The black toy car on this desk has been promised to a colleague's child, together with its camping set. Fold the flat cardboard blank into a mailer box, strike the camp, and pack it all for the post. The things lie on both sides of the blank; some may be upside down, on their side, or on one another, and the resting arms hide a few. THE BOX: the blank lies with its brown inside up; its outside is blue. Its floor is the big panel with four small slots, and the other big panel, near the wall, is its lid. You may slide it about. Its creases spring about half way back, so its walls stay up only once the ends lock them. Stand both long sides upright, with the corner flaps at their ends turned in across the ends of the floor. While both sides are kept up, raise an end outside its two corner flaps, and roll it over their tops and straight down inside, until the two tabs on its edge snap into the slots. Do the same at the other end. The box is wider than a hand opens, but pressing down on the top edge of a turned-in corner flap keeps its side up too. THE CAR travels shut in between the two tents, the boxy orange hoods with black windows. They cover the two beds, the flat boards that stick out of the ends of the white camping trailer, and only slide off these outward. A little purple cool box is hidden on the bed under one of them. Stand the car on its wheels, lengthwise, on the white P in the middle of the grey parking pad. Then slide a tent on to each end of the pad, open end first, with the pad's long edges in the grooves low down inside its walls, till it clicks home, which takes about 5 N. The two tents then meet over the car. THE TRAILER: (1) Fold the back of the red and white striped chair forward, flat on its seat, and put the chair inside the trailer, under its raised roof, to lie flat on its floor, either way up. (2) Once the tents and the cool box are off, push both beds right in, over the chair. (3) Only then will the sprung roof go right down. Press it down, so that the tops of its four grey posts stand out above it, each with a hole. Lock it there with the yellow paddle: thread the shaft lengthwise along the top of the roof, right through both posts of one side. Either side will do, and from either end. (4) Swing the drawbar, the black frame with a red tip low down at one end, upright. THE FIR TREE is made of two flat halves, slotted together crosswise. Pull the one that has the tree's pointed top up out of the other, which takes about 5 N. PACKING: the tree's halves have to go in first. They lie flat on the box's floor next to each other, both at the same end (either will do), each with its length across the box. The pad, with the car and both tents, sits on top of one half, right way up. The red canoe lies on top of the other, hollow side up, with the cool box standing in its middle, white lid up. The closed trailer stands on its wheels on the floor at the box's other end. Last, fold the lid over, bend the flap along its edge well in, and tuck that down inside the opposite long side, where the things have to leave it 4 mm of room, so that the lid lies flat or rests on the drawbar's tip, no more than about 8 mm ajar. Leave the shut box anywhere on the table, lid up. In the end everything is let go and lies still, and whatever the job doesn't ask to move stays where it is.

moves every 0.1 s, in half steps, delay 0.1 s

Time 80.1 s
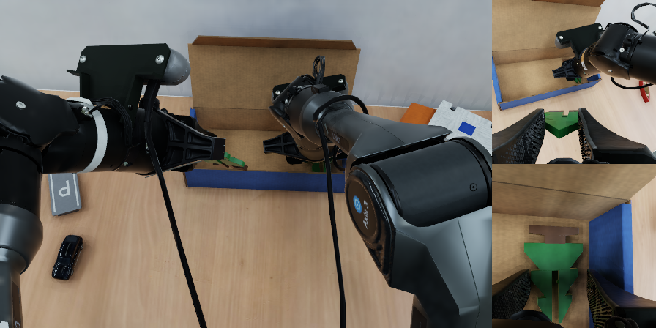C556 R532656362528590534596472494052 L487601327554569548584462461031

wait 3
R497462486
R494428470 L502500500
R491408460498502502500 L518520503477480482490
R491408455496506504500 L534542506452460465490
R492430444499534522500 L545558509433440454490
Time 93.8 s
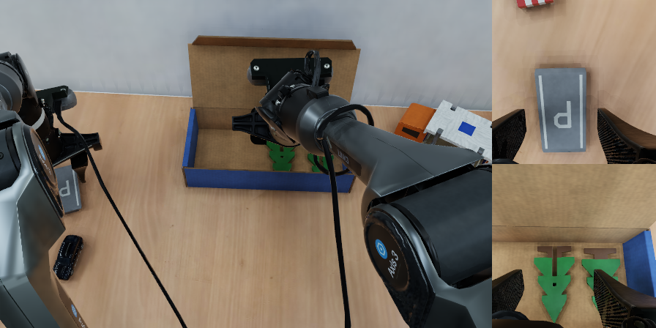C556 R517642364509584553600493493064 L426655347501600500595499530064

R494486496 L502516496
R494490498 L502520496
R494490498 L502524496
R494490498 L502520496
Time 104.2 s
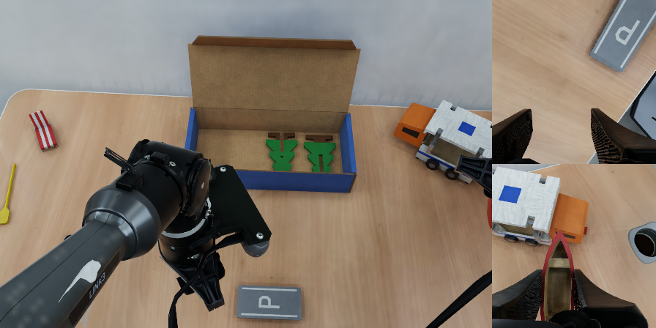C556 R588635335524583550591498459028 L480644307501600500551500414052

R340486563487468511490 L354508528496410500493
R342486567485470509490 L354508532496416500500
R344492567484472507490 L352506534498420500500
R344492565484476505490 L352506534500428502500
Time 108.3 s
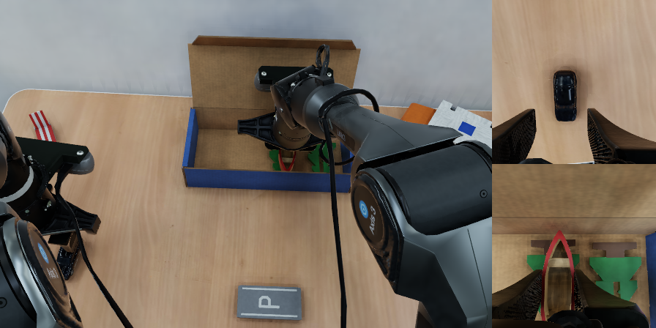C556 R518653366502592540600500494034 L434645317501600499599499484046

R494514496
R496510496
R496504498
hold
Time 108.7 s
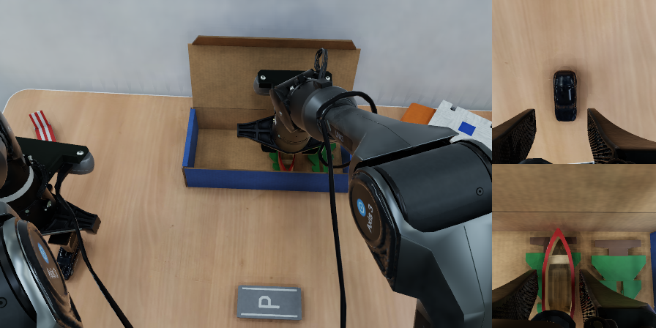C556 R517655365502592539600500494038 L434645317501600499599499484046

hold
hold
hold
R499474488 L500522500
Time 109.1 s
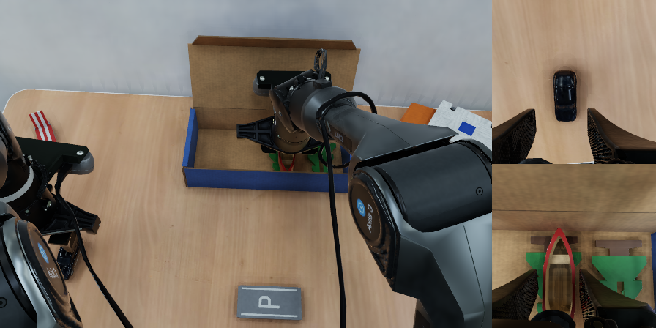C556 R517655365502592539600500495038 L434645317501600499599499484046

R501450478 L500542502
R500442476 L502548500
R502442476 L502542498
R502452476 L502532500
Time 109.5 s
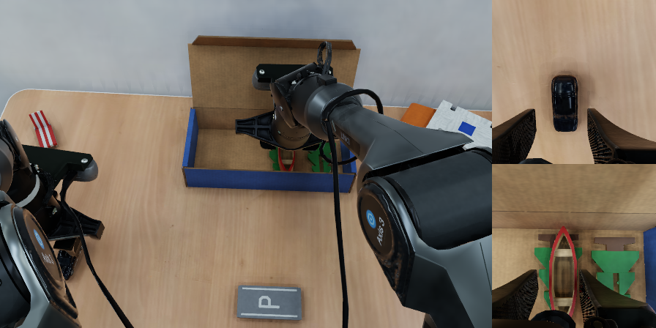C556 R517649363501592540600501495038 L434651317501600499599499484046

R503456478 L502526500
R503462482 L502522498
R503466486 L502520498
R503470490 L502516498
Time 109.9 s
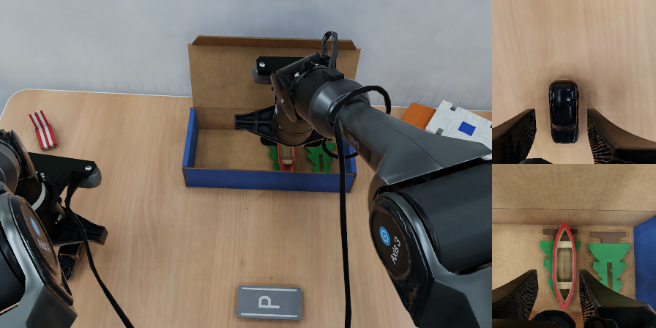C556 R516644361501592540600501495038 L434654317501600499599499484046

R501472492 L502512498
R502476496 L504514496
R502482498 L504518496
R502484500 L504520496
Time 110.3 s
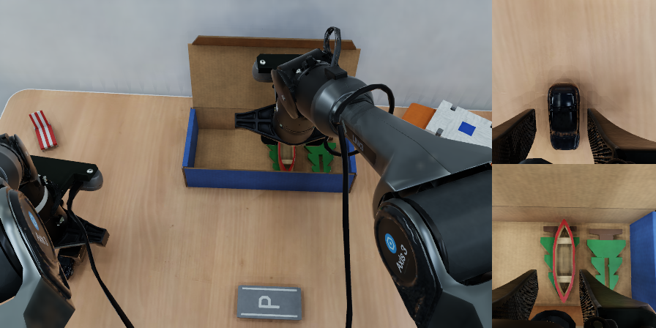C556 R517641359502592539600500495038 L434657317501600500599499484046

R502486500 L504514498
R502486500 L502508498
R502486500 L502504498
R500488500 L504504496
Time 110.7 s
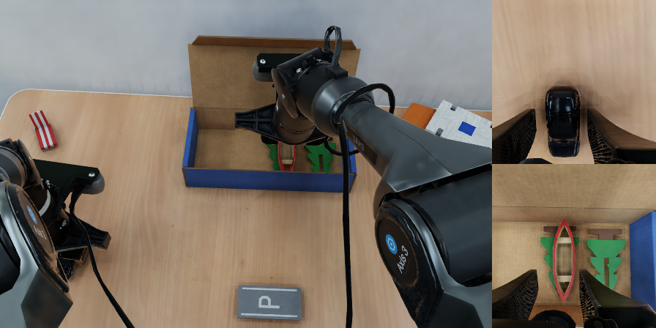C556 R517641359502592539600500495038 L434658317501600500599499484046

R500492500 L504502496
L504502496500502498460
L504502496500502498460
L502500498500502500470
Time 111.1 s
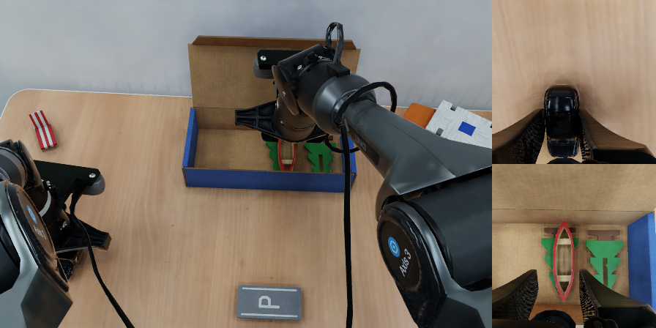C556 R517639359502592539600500495038 L434659317501600499599499484031

L502500498500500500472
L502500498500500500472
L502500498500500500472
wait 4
R558492502493482486510 L537480489498514498490
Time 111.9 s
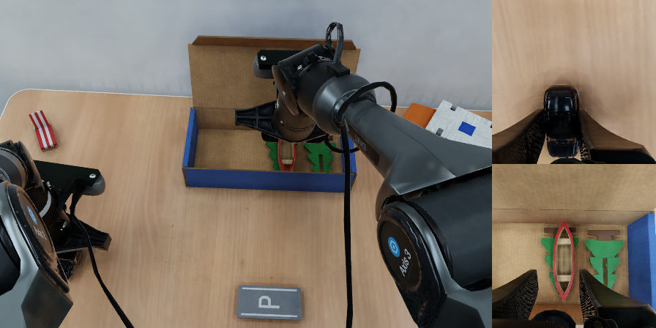C556 R517639359502592539600500495038 L434659317501600500599499484029

R618484502488464475510 L573458481496528496490
R663480503484448469516 L615458474496550498490
R677478502484440471511 L638468469496564498490
R672478498484436475515 L652480464498578498490
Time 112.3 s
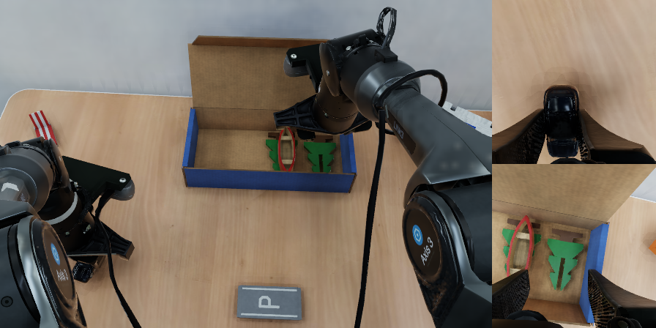C556 R535637360505594534598489515056 L447654314501600498594498465029

R666478499487432479511 L654484464500584498490
R664480499489430481516 L656484465502592498490
R664484499491428483511 L658482465504596498490
R664488497495424482515 L658482463504596498490
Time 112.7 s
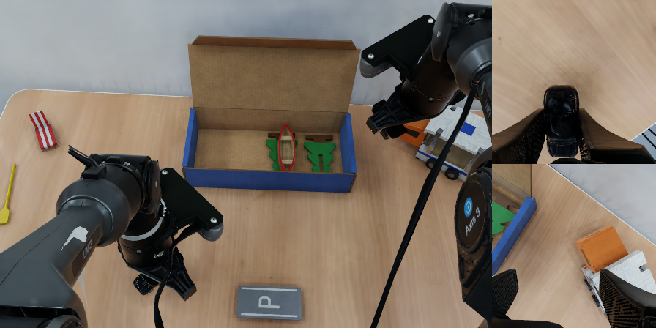C556 R563631361504595530584480550076 L472652308499600497564498423029

R664488497499422482511 L660482461502596498490
R606496497499446488505 L660482463502590498490
R550504495498470494500 L662480467504586496490
R508510497496490500500 L611484480502554496490
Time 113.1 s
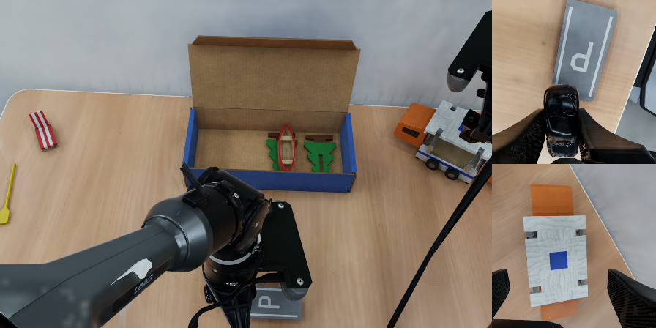C556 R587628360502595531560474575089 L495651301498600498519499402029

R494512500 L558488492500524496490
R496512500 L520492501
R496512500 L510494503
R498510500 L510494503
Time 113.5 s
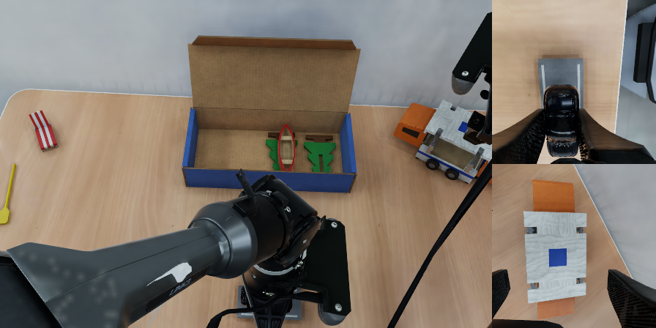C556 R588628360501595531557475578089 L507650299499600500495500400029

R498506500 L510494503
L508494503
L506496502
hold
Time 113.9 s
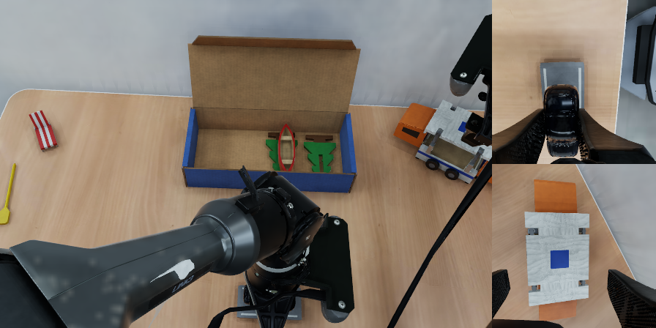C556 R588629360500595530557476578089 L508649299500600499495499400029

hold
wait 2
L502510502
L504518502
L504522502
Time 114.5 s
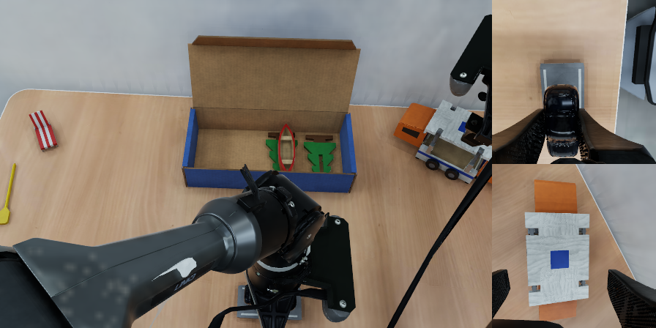C556 R588629360500595530557476578089 L509650299499600499496499400029

L504522502
L502522500
L502524498
L502524498
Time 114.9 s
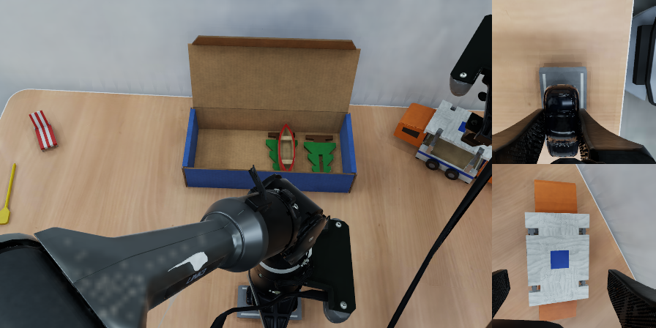C556 R588629360500595530557476578089 L509652299499600499495499400029

L500520498
L500512498
L498508498
L498506498502500500514
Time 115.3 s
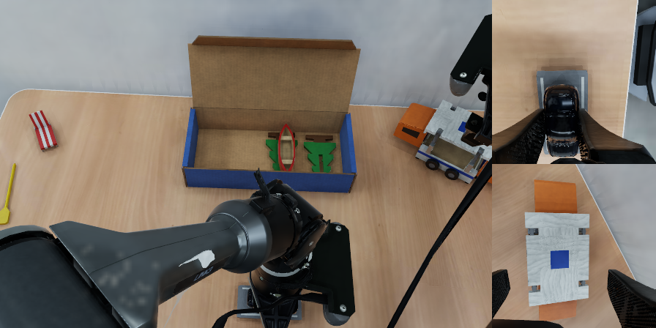C556 R588629360500595530557476578089 L510654299499600499495499400029

L498506498502500500514
L498506498502500500511
L498504498
hold
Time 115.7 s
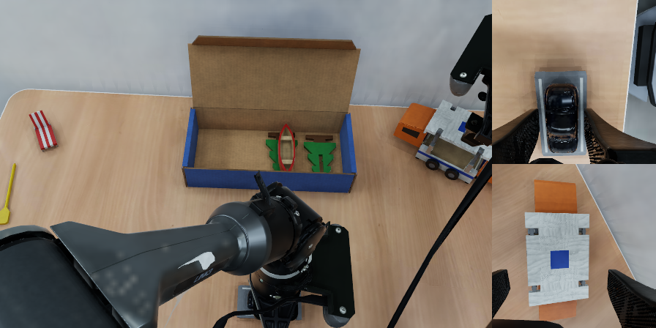C556 R588629360500595530557476578089 L510655299499600499495499400041

hold
hold
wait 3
R497524508 L498472500
R493542515 L498450500
